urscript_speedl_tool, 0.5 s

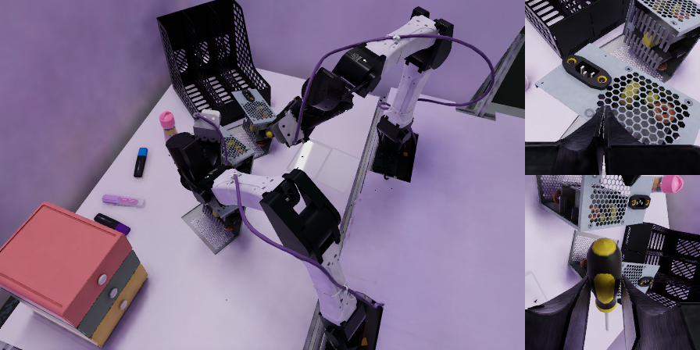R 33 686 662, -78 63 5, -52 -68 51, 26. L -124 773 690, 17 20 96, 98 2 -18, 0. Camera 942, 0 80 60, 100 0 0

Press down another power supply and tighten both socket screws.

speedl(in_tool([0.018, -0.145, 0.026, 0.65, 0.04, -0.91]), a=5) # right
rq_move(255) # right
speedl(in_tool([0.000, 0.000, 0.000, 0.00, 0.00, 0.00]), a=5) # left
rq_move(255) # left
